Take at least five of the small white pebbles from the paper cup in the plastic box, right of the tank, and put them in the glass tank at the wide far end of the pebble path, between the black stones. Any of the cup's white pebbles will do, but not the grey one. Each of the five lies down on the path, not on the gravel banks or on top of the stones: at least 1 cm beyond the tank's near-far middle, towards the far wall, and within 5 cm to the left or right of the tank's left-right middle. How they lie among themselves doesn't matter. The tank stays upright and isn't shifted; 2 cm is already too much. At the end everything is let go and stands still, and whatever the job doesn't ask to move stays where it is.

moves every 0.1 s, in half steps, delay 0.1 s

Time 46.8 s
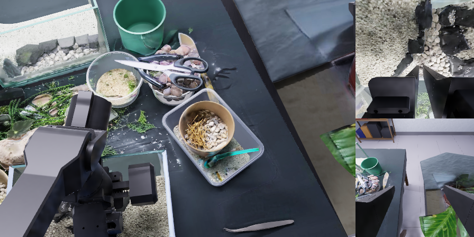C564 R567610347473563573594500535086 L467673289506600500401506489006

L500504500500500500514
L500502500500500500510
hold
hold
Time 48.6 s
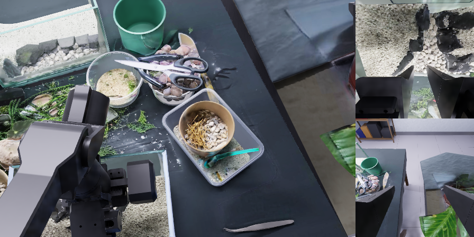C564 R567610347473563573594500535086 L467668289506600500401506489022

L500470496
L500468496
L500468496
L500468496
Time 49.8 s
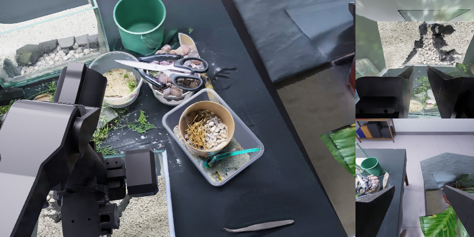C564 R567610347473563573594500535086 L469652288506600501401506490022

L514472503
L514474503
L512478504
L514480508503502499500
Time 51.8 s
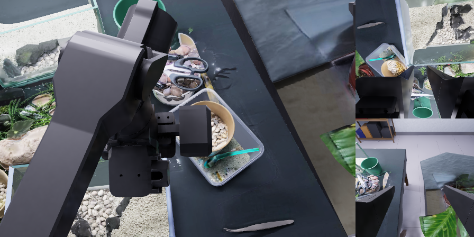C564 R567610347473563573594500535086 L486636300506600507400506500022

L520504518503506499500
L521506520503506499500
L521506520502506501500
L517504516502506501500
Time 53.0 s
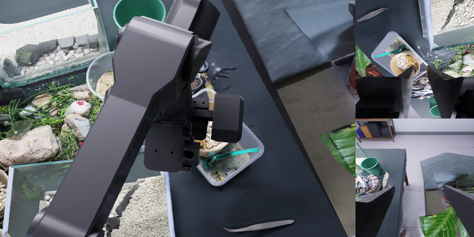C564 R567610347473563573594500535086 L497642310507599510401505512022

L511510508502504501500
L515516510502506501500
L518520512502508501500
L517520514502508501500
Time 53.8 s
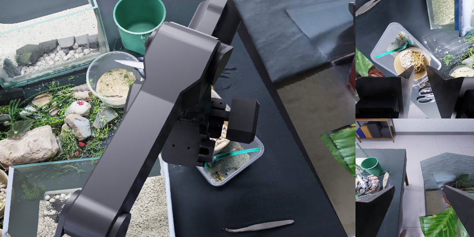C564 R567610347473563573594500535086 L504649315507599511402504521022

L511510508502504501500
L511512508501504503500
L511512508502504501500
L510510507502504501500
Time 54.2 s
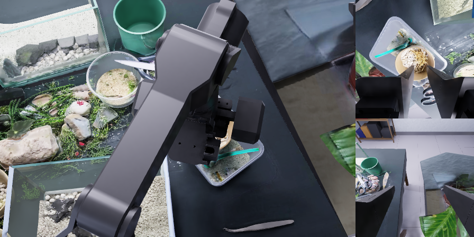C564 R567610347473563573594500535086 L506652316506599512403503523022

L508510506
L509510505500504500500
L509506505
L507506504502504501500
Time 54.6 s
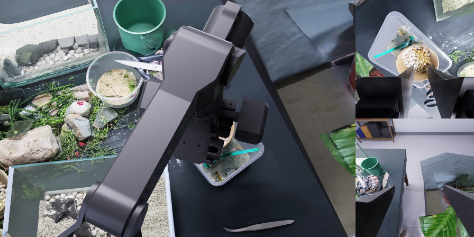C564 R567610347473563573594500535086 L508654318506599512403503526022

L506504506
L505508503
L504506505500502500500
L504508505
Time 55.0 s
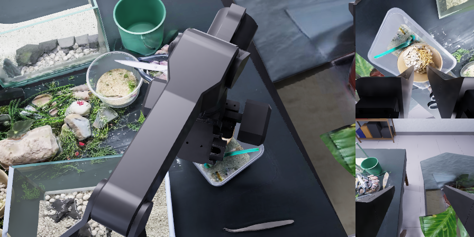C564 R567610347473563573594500535086 L509655318506599513404502527022

L505506503500502500500
L505504503501502503500
L507504504
L507506504502504501500
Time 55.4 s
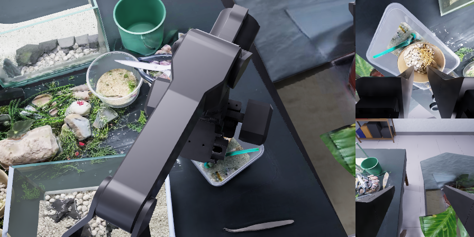C564 R567610347473563573594500535086 L510657319506599513404502528022

L504506505
L504506505
L504502502
hold
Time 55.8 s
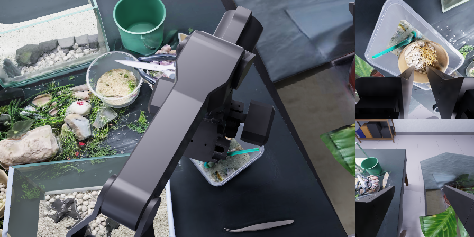C564 R567610347473563573594500535086 L511658320506599513405501530022

hold
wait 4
L499512502497502501500
L501524503
L502532501496500503500
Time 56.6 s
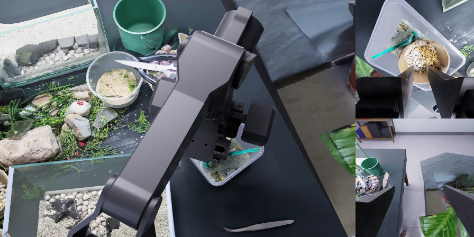C564 R567610347473563573594500535086 L511659320505599513405501531022

L502532501495500504500
L502530501494500503500
L501526503
L501522503
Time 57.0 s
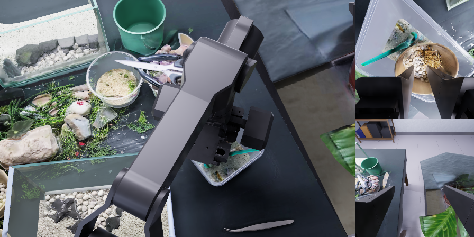C564 R567610347473563573594500535086 L512665320503600509405500531022

L500518500497500501500
L498514499
L500508500
L496506498
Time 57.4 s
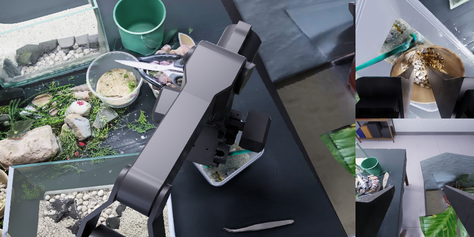C564 R567610347473563573594500535086 L511669320503600508405500531022

L493502496
L491502495
L491502495499500502500
L491502495
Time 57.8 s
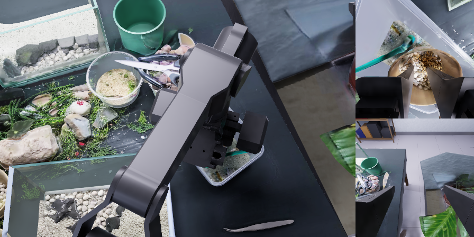C564 R567610347473563573594500535086 L510669320503600508405500531022

L489500494
L495496497
L501490498
L512490502
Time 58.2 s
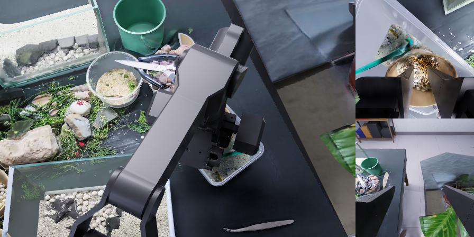C564 R567610347473563573594500535086 L509669319502600507405500531022

L523496503
L520498501
L506504501
L496512503
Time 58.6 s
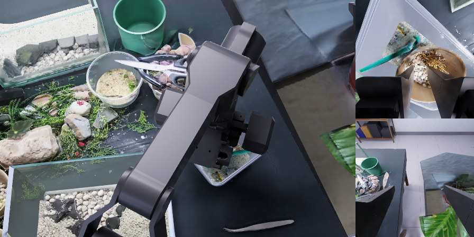C564 R567610347473563573594500535086 L512668319503600507405500531022

L497512501
L501510498
L500506500500500500495
L499506502500500500495
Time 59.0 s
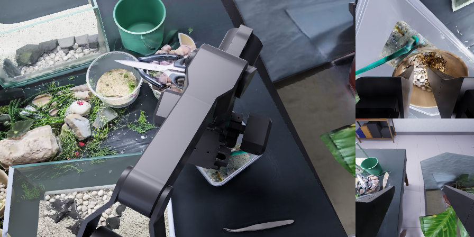C564 R567610347473563573594500535086 L512670319502600507405500531020

L500502500500500500495
L498502499500500500495
L500502500500500500495
L500502500500500500495
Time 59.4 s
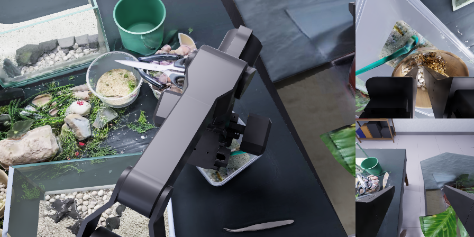C564 R567610347473563573594500535086 L512670319502600508405500530009

L501502498500500500495
L500500500500500500495
L501502498499500502495
L500500500500500500495
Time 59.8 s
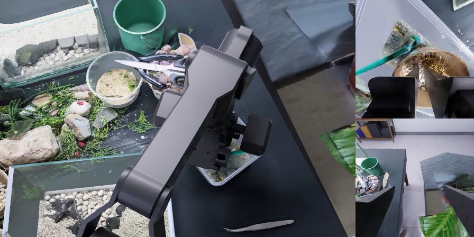C564 R567610347473563573594500535086 L512670319502600508405500531006

L497500501500500500509
L501488498
L498476499
L500478500
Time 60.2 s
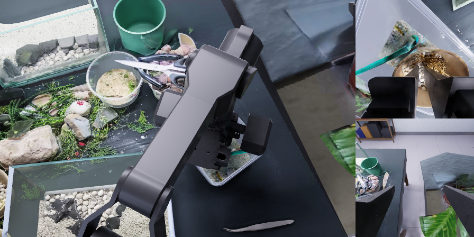C564 R567610347473563573594500535086 L512669319502600507405500531006

L496478500
L494474499
L490468497504500497500
L491470495
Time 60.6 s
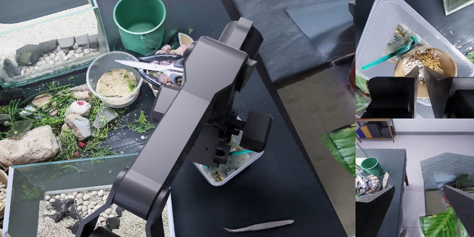C564 R567610347473563573594500535086 L511664319502600507405500531006

L488470498
L490470497
L490470497503500499500
L494482499
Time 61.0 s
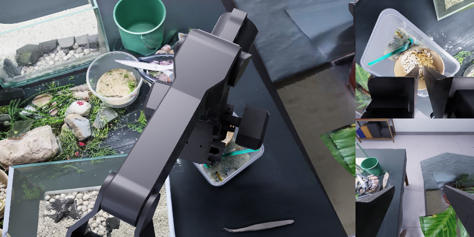C564 R567610347473563573594500535086 L508659318503600508405500531006

L498492499
hold
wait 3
L493490496502498501500
L488480493
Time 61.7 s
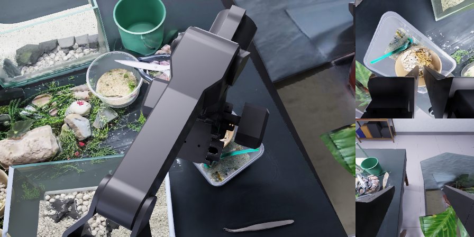C564 R567610347473563573594500535086 L508657317503600509405500531006

L482476491500496500500
L482476491500494500500
L482478491502494501500
L482476491502494501500
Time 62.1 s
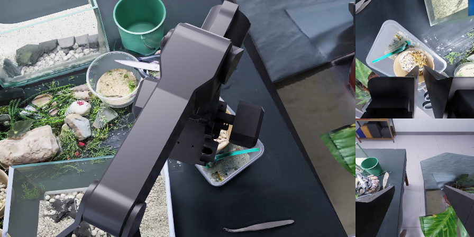C564 R567610347473563573594500535086 L505653316503599510404500529006

L482476491499494502500
L484480491
L484480491502496501500
L482482491502494501500
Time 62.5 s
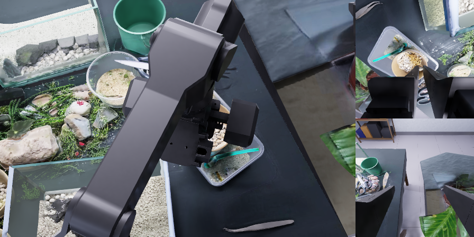C564 R567610347473563573594500535086 L502648314501599510403499525006

L481478490502494501500
L479478489500494500500
L480480487500494500500
L482480488
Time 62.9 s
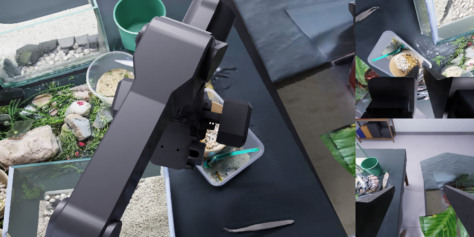C564 R567610347473563573594500535086 L498644312501599511402498521006

L482482488499494502500
L483484489
L482486488502494501500
L479488484502494501500
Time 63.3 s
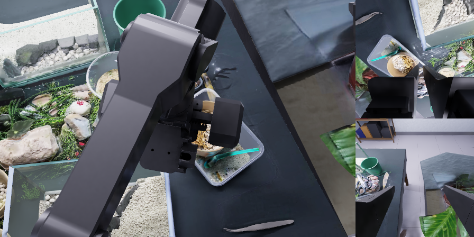C564 R567610347473563573594500535086 L495641309500599511402498518006

L479488484500494500500
L477488483499494502500
L477488483499494502500
L477488483500494500500
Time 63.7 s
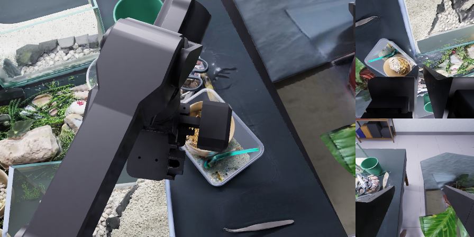C564 R567610347473563573594500535086 L491638306499599511401497514006

L479488484500494500500
L477494483497492501500
L478498481497492501500
L476498481499494502500
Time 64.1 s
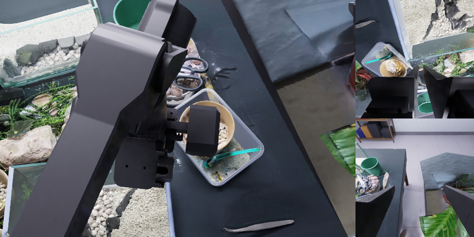C564 R567610347473563573594500535086 L486636302498599510400497509006

L476498481499494502500
L478500481498494504500
L478500481496494503500
L477502483499494502500
